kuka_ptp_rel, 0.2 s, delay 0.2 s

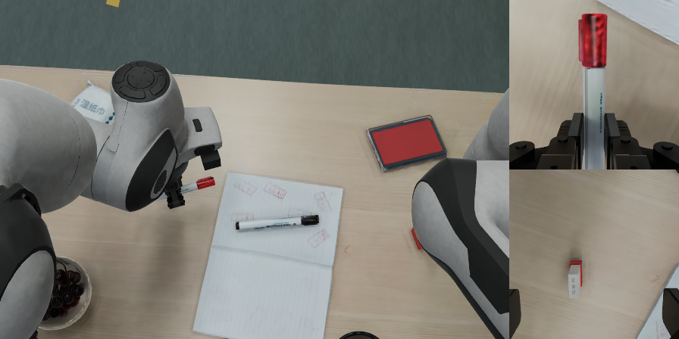R joints 17 -32 -18 -156 -11 125 122, 360 -254 245, 0 0 -100, -37 93 0, 85. L joints -5 7 -6 -150 3 157 8, 431 170 74, 1 0 -100, -91 -42 -1, 13. Camera 21 -21 1037, 43 6 -90, 13 -99 0

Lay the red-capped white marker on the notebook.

R: GRIP(85.0)
L: PTP_REL {A1 -1.85, A2 -0.92, A3 -1.68, A4 -1.47, A5 -0.02, A6 0.43, A7 -2.04}
L: GRIP(0.0)
